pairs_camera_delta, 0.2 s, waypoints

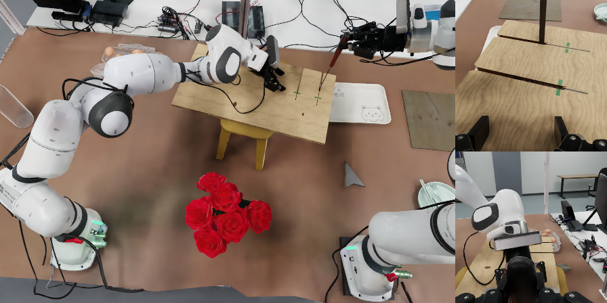R 364 -344 968, -92 -8 38, 25 -87 43, 32. L 209 -269 1183, 73 30 61, 0 90 -44, 71. Camera 1196, 2 -44 -90

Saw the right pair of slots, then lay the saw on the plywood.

R: position x=-4 y=+6 z=+21 rotation rx=-2.4 ry=-0.7 rz=+1.4 grip=-32 | L: position x=-2 y=+4 z=+14 rotation rx=-0.2 ry=-0.6 rz=+0.4 grip=-1
